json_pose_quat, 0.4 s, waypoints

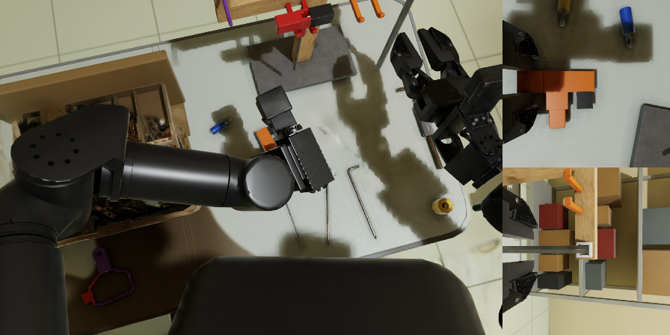R 467 -349 170, 98 -1 -17, -1 -100 1, 26. L 341 -78 -17, 25 5 -97, 22 -98 0, 26. Camera 156 24 780, 23 -5 -97, -23 -97 0
{"right": {"position": [0.467, -0.349, 0.170], "rotation": [0.006, 0.766, -0.003, 0.643], "gripper": 0.026}, "left": {"position": [0.341, -0.078, -0.017], "rotation": [0.013, -0.986, -0.109, -0.128], "gripper": 0.026}}

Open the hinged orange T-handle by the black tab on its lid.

{"right": {"position": [0.454, -0.338, 0.167], "rotation": [-0.002, 0.752, 0.042, 0.658]}, "left": {"position": [0.340, -0.076, 0.000], "rotation": [0.011, -0.987, -0.100, -0.125], "gripper": 0.000}}
